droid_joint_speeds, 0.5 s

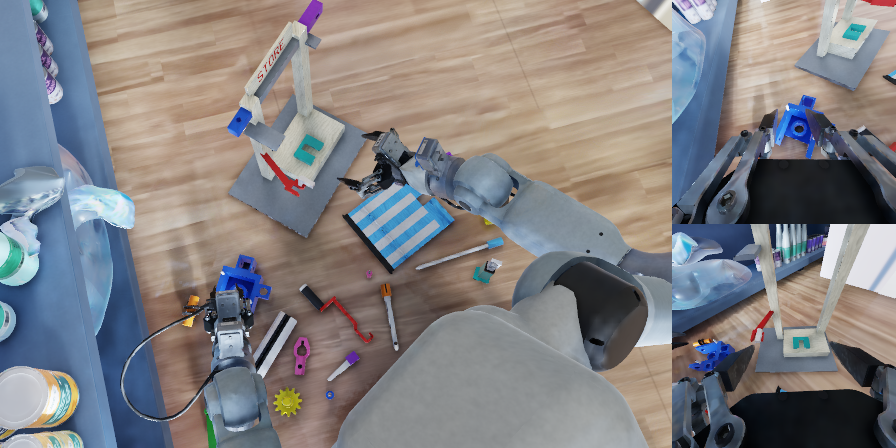R joints -95 55 38 107 29 -18 -13, 426 -318 243, 80 24 -55, 27 -96 -3, 101. L joints 73 -73 -4 -96 5 28 9, 438 28 140, 65 -39 -66, -61 -78 -14, 39. Camera 116 44 1433, 19 -20 -96, -72 -69 0

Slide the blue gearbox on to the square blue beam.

[0.00, 0.00, 0.00, 0.00, 0.00, 0.00, 0.00, 0.00, -0.08, -0.12, -0.22, 0.09, 0.64, 0.06, 0.88, 0.62]
